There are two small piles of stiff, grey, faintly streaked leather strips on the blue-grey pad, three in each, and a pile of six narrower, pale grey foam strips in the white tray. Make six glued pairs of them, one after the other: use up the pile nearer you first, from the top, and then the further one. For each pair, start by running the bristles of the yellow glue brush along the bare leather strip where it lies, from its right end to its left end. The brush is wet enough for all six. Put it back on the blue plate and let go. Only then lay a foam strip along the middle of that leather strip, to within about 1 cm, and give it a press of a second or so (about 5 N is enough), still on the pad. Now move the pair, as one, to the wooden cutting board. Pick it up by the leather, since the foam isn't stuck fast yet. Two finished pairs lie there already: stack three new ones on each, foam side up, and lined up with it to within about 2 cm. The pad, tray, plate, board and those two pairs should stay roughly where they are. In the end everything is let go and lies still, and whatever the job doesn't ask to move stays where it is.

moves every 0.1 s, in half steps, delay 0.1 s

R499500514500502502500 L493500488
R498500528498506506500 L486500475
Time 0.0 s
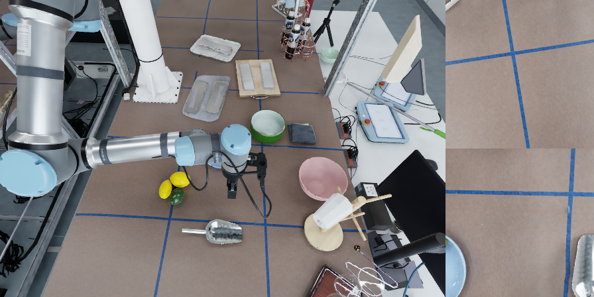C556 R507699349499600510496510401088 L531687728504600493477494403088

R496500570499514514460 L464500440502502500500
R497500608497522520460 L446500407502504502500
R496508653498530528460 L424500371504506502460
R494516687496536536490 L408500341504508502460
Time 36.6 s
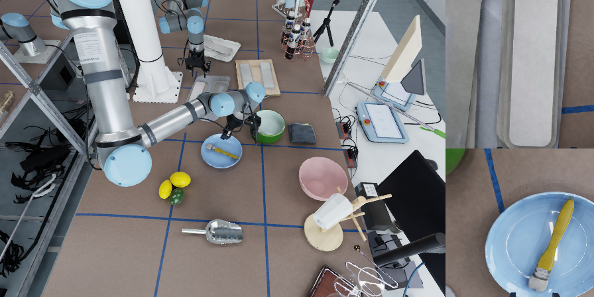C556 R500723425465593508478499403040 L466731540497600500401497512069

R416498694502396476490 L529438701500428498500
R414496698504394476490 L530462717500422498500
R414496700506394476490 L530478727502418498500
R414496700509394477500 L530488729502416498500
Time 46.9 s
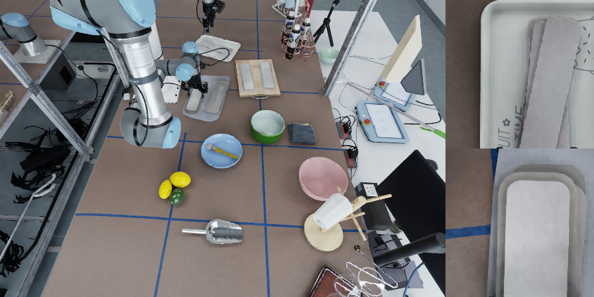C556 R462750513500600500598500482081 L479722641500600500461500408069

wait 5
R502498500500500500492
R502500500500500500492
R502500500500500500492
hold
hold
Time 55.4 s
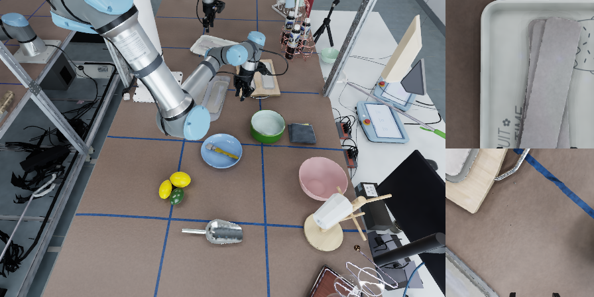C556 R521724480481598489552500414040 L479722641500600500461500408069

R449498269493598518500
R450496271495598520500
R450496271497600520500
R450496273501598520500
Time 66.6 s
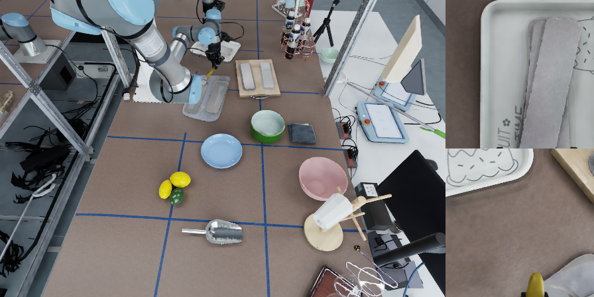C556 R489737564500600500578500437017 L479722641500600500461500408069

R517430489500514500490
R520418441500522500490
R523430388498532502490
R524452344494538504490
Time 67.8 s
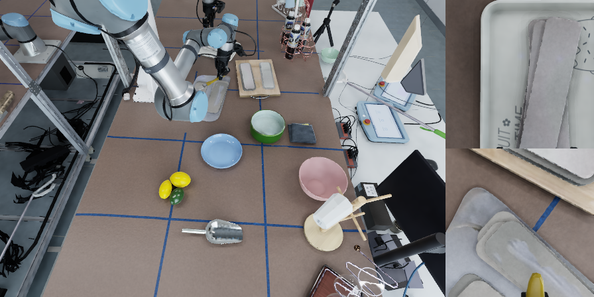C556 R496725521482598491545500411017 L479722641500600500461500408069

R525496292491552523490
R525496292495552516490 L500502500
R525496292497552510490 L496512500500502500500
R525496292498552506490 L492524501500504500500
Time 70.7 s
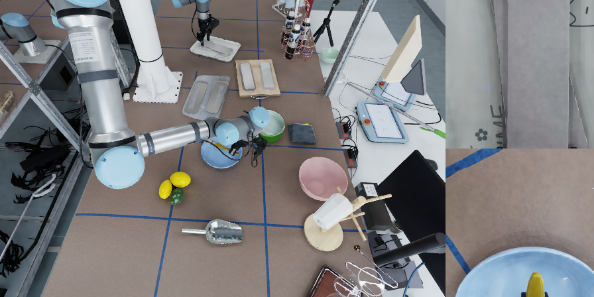C556 R510737409471594516452500412017 L470746642500600500444500417069

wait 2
R502506502498500496490
R502512502498500494490
R502526502498498494490
R500540502
R500542500
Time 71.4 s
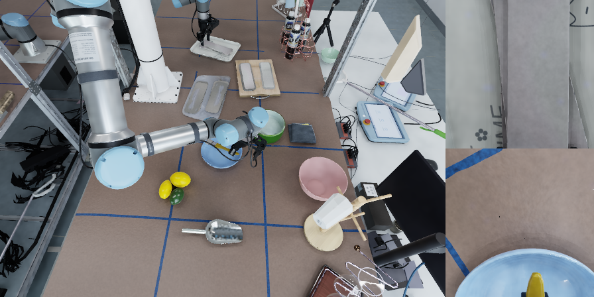C556 R510739409473595515452500412017 L470746642500600500444500417069

R500542500
R500534500
R500528502
R500520504500500500523 L500500500500500500486
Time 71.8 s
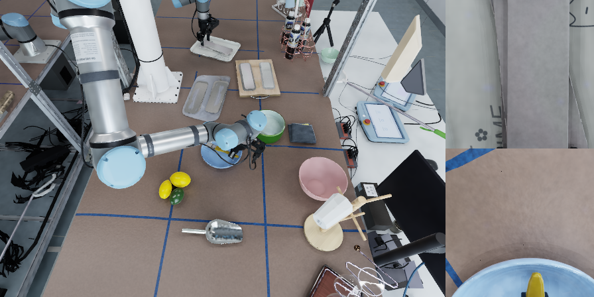C556 R510743409473595514452500412017 L470746641500600500444500417069

R502514504500500500523 L500500500500500500486
R502510504500500500523 L500500500500500500486
R502506504500500500523
R502502504500500500512 L500500500500500500495
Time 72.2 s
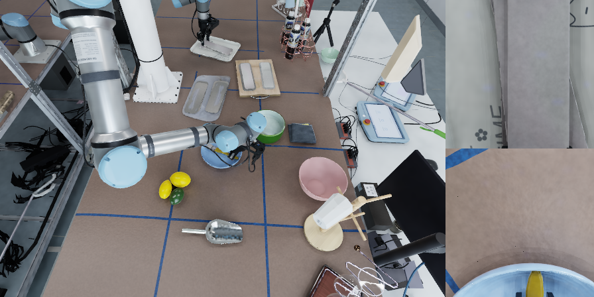C556 R510745409473595514452500412034 L470746641500600500444500417058

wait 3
R500490502 L500488500
R500480502 L500478500
R496454504502500502500 L500452500
R492428506504498506500 L500430502
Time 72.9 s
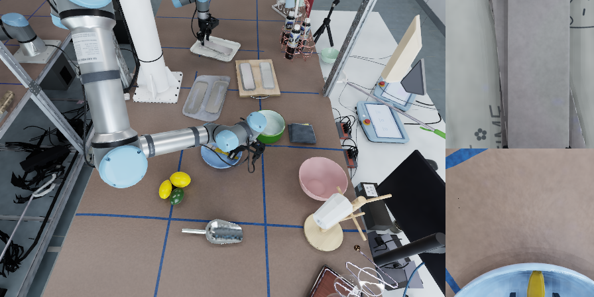C556 R510745409473595514452499412040 L470745641500600500444500417057

R483406509509500513500 L505426480500508500500
R473390516511500521500 L507430459500516500500
R475390514511500519500 L515450415500534500500
R481396511509500515500 L520468374500548500500
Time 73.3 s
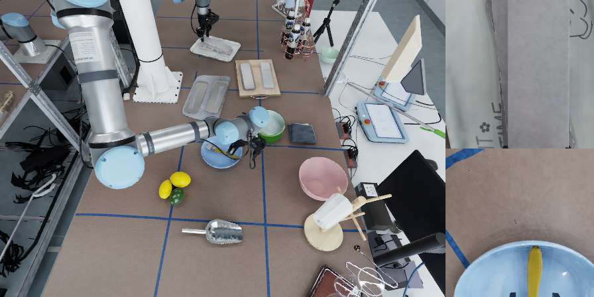C556 R508735410468593517452499412040 L470737639500600500441500419057

R491420509507500510500 L526482332500562500500
R496442504 L528490304500570500500
R498464502 L531494286500578500500
R500480502 L530496278500580500500
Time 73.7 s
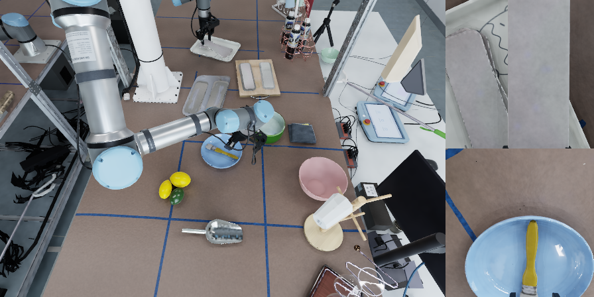C556 R506725411463591519452499412040 L473734621500600500424500435057

R502488502 L532498274500582500500
R502494500 L532498272500584500500
R502496500 L532498270500584500500
R502496500 L532498270500584500500
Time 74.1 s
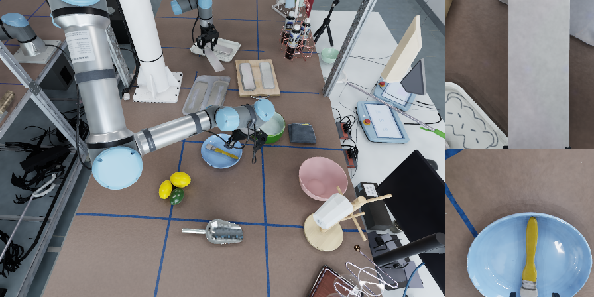C556 R506724411462591520452499412040 L477734594500600500407500464057

R502496500 L532500272500584500500
R502496500 L532502274500582500500
L527506298500574500500
L523510322500564500500
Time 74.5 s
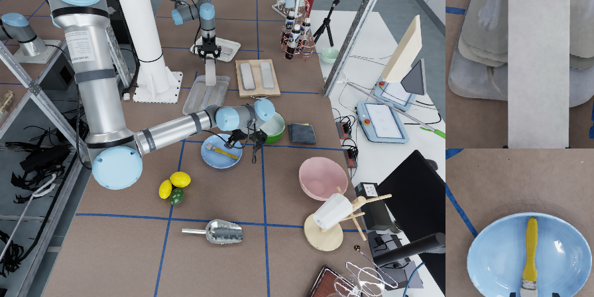C556 R506723411462591520452499412040 L481734567500600499400500498057

L516510369500548500500
L510510409500532500500
L507506445500520500500
L504504470500510500500
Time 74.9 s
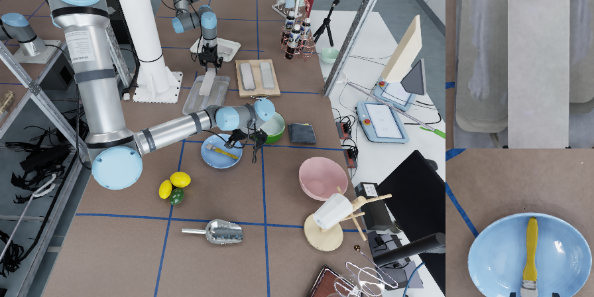C556 R506723411463591520452500412040 L483735550500600499402500520057

L501502484
L501502492
L500502496
hold
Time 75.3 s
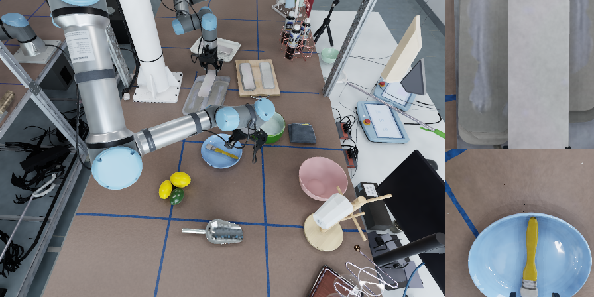C556 R506723411463591520452500412040 L484735547500600499403500523057

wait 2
L494500492
L487500487
L468502472
L451502459502500502500
L434514446
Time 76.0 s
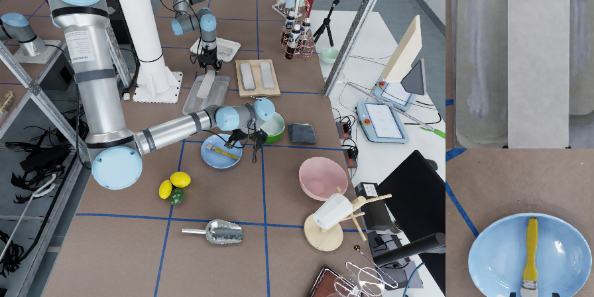C556 R506723411463591520452500412040 L482736545500600499403500524057

L422526435502500504500
L422546435
L424562437502500506500
L441562452
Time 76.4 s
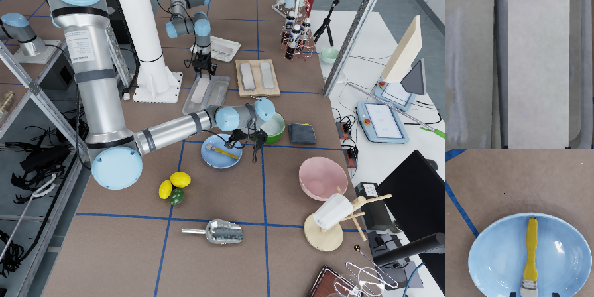C556 R506723411463591520452500412040 L474738538498600500403498524057

L458558465
L475544478
L485532487
L494522494500498500512
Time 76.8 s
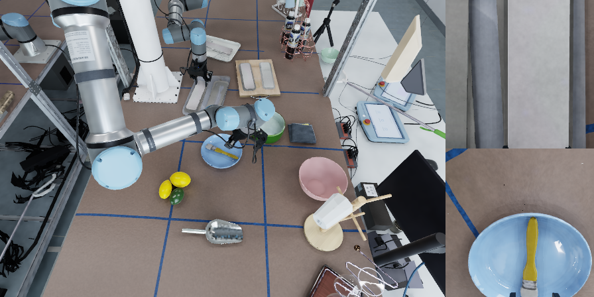C556 R506723411463591520452500412040 L468745534497600501403497524057

L496516496500498500512
L498510498500498500512
L500506500500500500512
hold
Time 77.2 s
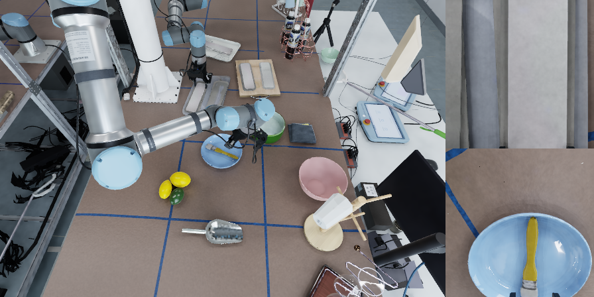C556 R506723411463591520452500412040 L467748533497600501403496523066

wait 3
R498500504500498498500 L500490500
R496500506 L500478500
R486500529498484496500 L500448502
R475500552498472494500 L500418502
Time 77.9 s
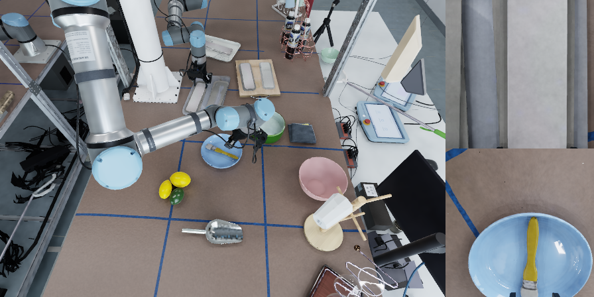C556 R506723412463591520453500412040 L467747533497600501403496524069

R458500593495450488500 L505394522498492500500
R444500630495430484500 L509376542498484500500
R432498659497416480500 L516378589498470498500
R421498677497406478500 L520386633500458498500
